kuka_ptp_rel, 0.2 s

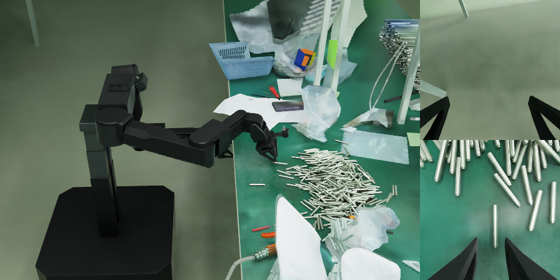R joints -89 25 91 -78 -93 -67 56, 736 -185 29, 49 -13 -86, -25 -97 0, 32. L joints 5 -9 0 85 0 0 -35, 601 283 -261, 82 11 -56, 2 -99 -16, 99. Torso joints 200. Base. Camera 429 -1785 1212, 3 82 -56, 100 -3 0

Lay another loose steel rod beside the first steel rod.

R: PTP_REL {A1 0.23, A2 -0.05, A3 -0.14, A4 1.38, A5 0.00, A6 0.95, A7 -0.32}
R: GRIP(33.5)
L: GRIP(99.1)
